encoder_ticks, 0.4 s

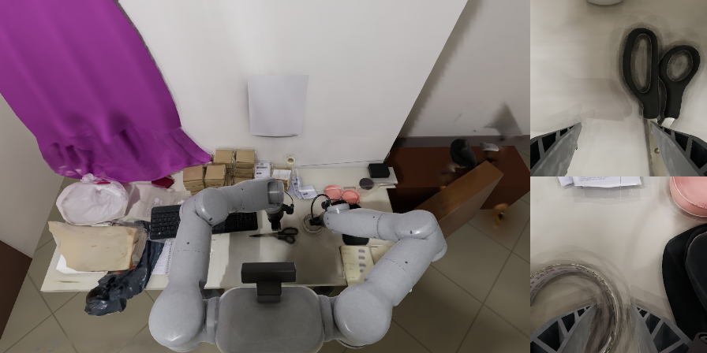R joints 0 -41 -46 -93 120 12 -24, 464 -239 21, 41 7 -91, 17 -98 0, 27. L joints 1 -92 45 -59 -68 32 -36, 449 -47 34, 1 -13 -99, -100 3 -1, 57. Camera -134 13 1246, 56 -1 -83, -2 -100 0
2051,1584,1522,990,3408,2189,1776,27,2059,997,2558,1380,1271,2407,1636,57

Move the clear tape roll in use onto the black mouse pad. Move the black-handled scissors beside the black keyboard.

2051,1584,1522,990,3408,2189,1776,28,2053,1024,2538,1265,1253,2436,1719,58
